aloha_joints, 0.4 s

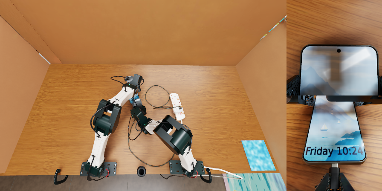R joints 47 124 53 38 25 16, 397 46 13, 84 24 -50, 28 -96 1, 11. L joints -23 138 103 -28 -20 -35, 535 86 16, 53 16 -83, 28 -96 0, 76. Camera 63 12 851, 44 -2 -90, -1 -100 2
[-0.395, 2.416, 1.802, -0.491, -0.346, -0.615, 0.79, 0.817, 2.170, 0.922, 0.660, 0.441, 0.271, 0.11]

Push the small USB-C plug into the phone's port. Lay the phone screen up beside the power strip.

[-0.409, 2.422, 1.795, -0.516, -0.320, -0.617, 0.64, 0.797, 2.152, 0.969, 0.624, 0.435, 0.277, 0.00]
